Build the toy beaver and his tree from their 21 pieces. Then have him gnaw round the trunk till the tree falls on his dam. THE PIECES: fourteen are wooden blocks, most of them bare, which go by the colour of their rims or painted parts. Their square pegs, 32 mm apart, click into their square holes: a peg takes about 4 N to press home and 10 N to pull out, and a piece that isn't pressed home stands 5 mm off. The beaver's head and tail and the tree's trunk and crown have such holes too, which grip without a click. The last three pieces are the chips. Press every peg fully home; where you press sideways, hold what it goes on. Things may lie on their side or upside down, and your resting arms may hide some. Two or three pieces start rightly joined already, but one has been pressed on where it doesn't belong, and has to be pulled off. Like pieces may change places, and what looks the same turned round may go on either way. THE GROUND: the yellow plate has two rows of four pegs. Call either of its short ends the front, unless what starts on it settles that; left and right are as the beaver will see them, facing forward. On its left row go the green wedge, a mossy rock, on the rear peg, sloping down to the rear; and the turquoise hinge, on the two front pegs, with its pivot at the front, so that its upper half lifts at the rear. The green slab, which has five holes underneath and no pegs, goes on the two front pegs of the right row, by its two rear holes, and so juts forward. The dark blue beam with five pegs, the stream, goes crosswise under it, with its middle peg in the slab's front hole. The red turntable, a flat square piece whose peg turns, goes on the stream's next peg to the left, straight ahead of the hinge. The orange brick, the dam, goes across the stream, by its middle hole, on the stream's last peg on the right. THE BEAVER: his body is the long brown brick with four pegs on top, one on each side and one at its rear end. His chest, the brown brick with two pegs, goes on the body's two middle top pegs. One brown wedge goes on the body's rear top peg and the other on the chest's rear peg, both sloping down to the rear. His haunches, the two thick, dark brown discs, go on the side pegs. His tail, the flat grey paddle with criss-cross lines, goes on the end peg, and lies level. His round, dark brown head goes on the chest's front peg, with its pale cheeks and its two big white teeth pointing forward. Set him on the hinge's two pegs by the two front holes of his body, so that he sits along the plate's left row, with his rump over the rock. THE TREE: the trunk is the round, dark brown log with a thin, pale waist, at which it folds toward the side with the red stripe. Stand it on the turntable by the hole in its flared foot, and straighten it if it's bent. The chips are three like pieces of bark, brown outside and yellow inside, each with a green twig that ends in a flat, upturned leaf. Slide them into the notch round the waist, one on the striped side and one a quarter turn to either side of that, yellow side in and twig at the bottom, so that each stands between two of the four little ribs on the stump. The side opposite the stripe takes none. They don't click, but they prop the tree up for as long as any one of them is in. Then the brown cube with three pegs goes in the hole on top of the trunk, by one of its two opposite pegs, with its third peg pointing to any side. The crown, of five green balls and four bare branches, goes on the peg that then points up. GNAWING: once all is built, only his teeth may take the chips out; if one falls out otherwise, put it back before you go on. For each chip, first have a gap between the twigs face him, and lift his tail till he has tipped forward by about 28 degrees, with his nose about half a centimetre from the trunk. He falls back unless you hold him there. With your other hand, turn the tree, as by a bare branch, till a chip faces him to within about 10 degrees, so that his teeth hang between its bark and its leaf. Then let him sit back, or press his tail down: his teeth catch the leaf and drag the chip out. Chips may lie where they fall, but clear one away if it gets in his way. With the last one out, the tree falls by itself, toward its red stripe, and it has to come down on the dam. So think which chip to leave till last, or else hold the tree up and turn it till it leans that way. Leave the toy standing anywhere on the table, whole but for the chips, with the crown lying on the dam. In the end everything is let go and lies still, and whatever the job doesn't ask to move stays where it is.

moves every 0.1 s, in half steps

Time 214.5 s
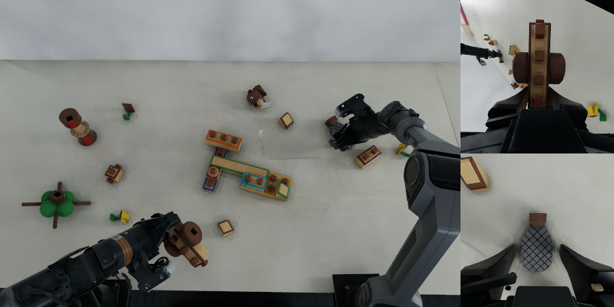C565 R581713362480593530584500555080 L468679289546573551431565468031

R499500497499500502460
R501500498499500502460
R501500498500500500460
R499502497498500499460
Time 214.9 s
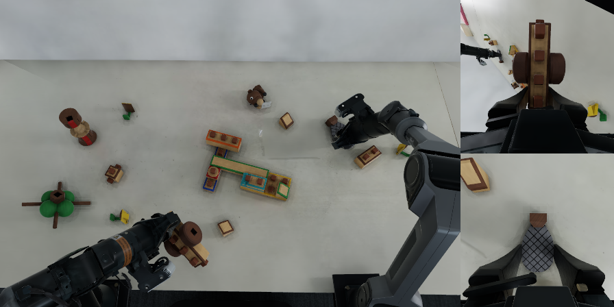C565 R581713362480593530584500555055 L468679289546573551431565468031

R499502497498500499460
R501502498500500500460
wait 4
R500482500 L494506503494490499490
R500462500 L487512506486478496490
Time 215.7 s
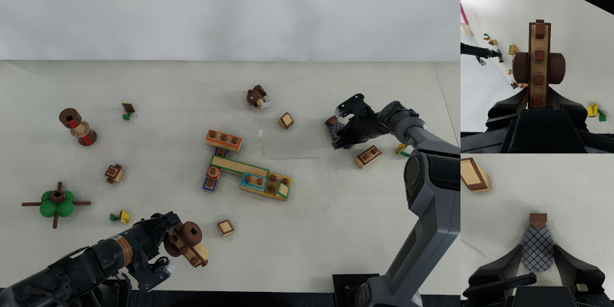C565 R581713362480593530584500555055 L468679289545573551432566466031

R500422504503500499490 L475520511472456493490
R496384514508498498490 L466528515461440491490
R492346534522496494490 L457534515452420491490
R486326548531494490490 L456534512448408486490
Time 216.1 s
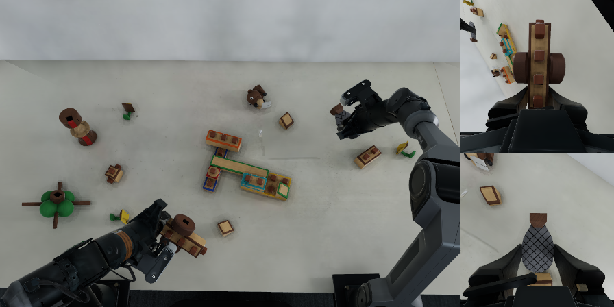C565 R581700363481592533583497555055 L463684290533581549447559439031

R475316552538490490490 L453534505446396485490
R467314550542488487490 L453534501446394485490
R454314540545484489490 L456532496450394487490
R444314533545482489490 L461530491453398489490
